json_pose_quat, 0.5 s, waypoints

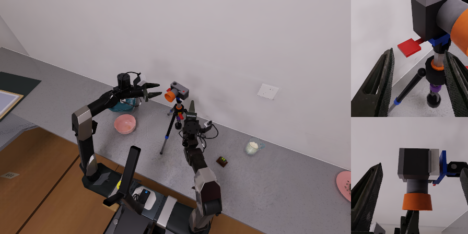R 391 -117 439, 95 31 2, 1 3 -100, 72. L 430 87 444, 67 -73 -15, -75 -66 -9, 46. Camera -161 -277 1152, 54 24 -81, 41 -91 0
{"right": {"position": [0.391, -0.117, 0.439], "rotation": [0.582, -0.561, 0.418, -0.414], "gripper": 0.072}, "left": {"position": [0.430, 0.087, 0.444], "rotation": [0.237, 0.679, -0.338, 0.607], "gripper": 0.046}}

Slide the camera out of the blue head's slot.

{"right": {"position": [0.405, -0.069, 0.437], "rotation": [0.544, -0.518, 0.476, -0.458]}, "left": {"position": [0.464, 0.074, 0.438], "rotation": [0.274, 0.688, -0.329, 0.586], "gripper": 0.045}}
